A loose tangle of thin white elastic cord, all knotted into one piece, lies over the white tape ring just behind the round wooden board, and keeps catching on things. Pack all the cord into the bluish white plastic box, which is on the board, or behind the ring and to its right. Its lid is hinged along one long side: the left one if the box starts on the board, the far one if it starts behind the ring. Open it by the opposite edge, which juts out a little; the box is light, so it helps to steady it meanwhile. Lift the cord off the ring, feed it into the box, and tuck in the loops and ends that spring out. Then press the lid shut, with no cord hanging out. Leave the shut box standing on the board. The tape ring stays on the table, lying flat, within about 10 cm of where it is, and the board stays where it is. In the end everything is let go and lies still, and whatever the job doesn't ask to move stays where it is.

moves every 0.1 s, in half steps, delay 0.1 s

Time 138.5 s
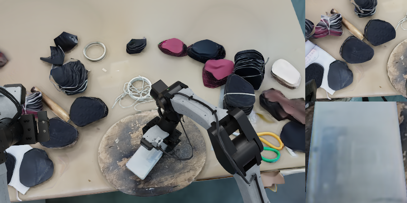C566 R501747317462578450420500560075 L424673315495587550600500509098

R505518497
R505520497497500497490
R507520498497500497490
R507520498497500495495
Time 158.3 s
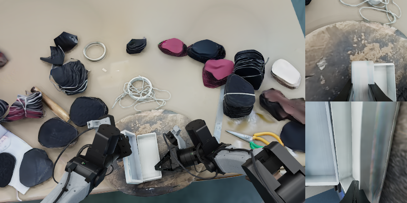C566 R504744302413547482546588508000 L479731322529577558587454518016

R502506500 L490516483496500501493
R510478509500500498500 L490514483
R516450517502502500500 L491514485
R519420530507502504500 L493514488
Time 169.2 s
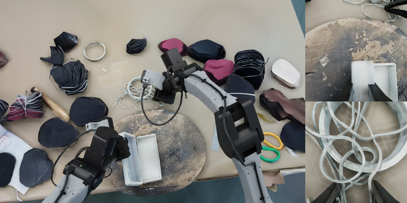C566 R503752371453588511523500597035 L478732321530576557586453518016

R504506499499502498493 L500508498
R504504499499502498493 L500508500
R502504500499500498493 L500508500
R502504500499500498493 L500508500
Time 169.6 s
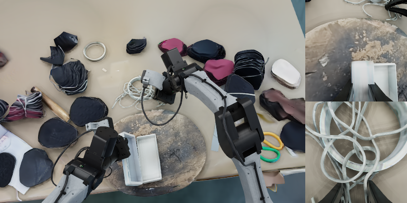C566 R503752371453588511523500597025 L478732321530576557586453518016

R501504502500500498493 L500508500
R501504502500500498493 L500508500
R501504502500500498493 L500508498
R501504502500500498493 L500508498
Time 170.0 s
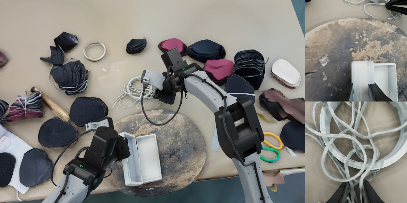C566 R503752370453588510523501597016 L478732321530576557586453518016

R501504504500500498494 L500508500
R501504504500500498495 L500508500
R501504504500500498495 L500508500
R501504504500500498495 L500508500
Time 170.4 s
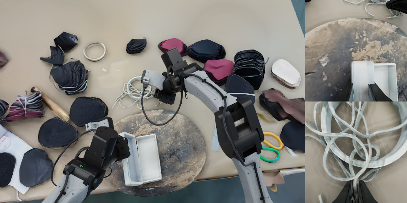C566 R503752370453588510523501597008 L478732321530576557586453518016

R501504504502502499495 L500508500
R500504506502502499495 L500508500
R503504503 L500508500
R503504505 L500508500
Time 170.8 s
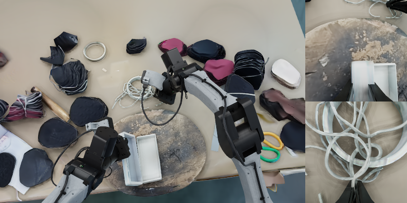C566 R503752370453588510523501597005 L478732321530576557586453518016

R489464495503508505506 L500508500
R474424487503514513500 L500508498
R465392483506520518500 L500508498
R455358482511520523500 L500508500
R453362496515514522500 L500508500
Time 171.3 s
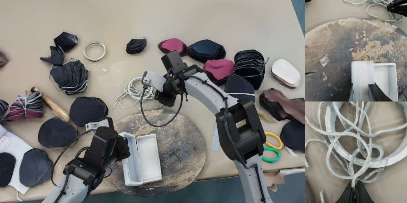C566 R503750366454589509531506595005 L478732321530576557586453518016

R453336505522516528500 L500508500
R464358511523510524500 L500508498
R466344504522514526500 L500508498
R468326490523518524500 L500508500
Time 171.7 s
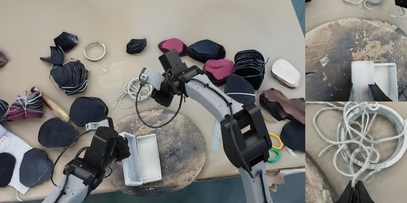C566 R500740365451586516538505592005 L478732321530576557586453518016

R469344490519514521500 L500508500
R471326482521518522500 L500508500
R478360488518512519500 L500508498
R486346476518518519500 L500508498
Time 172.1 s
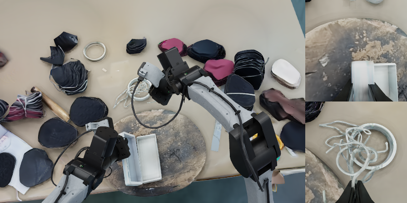C566 R499727363450583523546503589005 L478732321530576557586453518016

R490328466518522519500 L500508500
R491344471518518517500 L500508500
R488322474523520522500 L500508500
R490356483520514520500 L500508500
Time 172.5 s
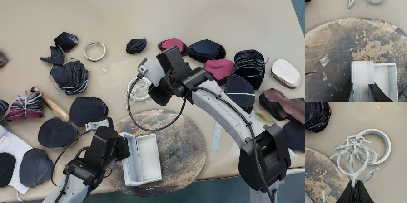C566 R499715358451582529555503584005 L478732321530576557586453518016

R492336475521518522500 L500508498
R488350482521512522500 L500508498
R488316468527518525500 L500508500
R487330478527514525500 L500508500
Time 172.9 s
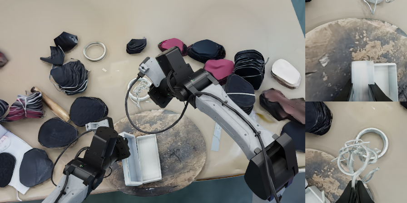C566 R500708354454583533562503579005 L478732321530576557586453518016

R486350484527510525500 L500508498
R490332473528516528500 L502508499
R492352475525512523500 L500508498
R489360479525508523500 L500508500
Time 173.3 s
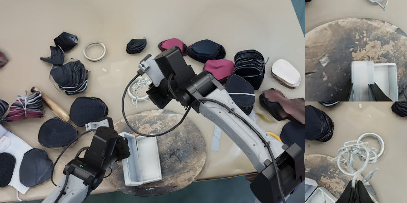C566 R499699351455580539567501574005 L478732321530576557586453518016

R492360465521514524500 L500508500
R498364442513524522500 L500508500
R495366447514518524500 L500508498
R494362459520518528500 L500508498
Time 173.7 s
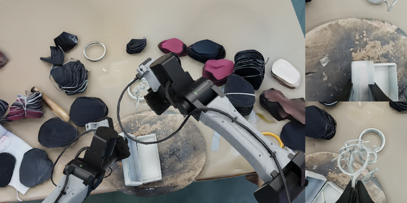C566 R499694344459581541572501569005 L478732321530576557586453518016

R502384451512524524500 L500508500
R502406426505528520500 L500508500
R502416420503530519500 L500508498
R505418417505534522500 L502508499
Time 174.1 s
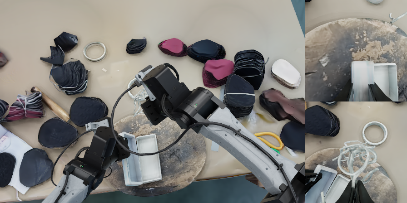C566 R498690333465583543580503560005 L478732321530576557586453518016

R510426414503538521500 L500508498
R509430424503534521500 L500508500
R504424427502536523500 L500508500
R503422431504538526500 L500508500
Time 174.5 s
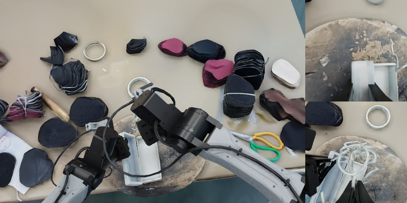C566 R499690321473586544587503548005 L478732321530576557586453518016

R498414434505536528500 L500508498
R495408464510526534500 L502508499
R496414474510524534500 L500508498
R501424471509520529500 L500508500
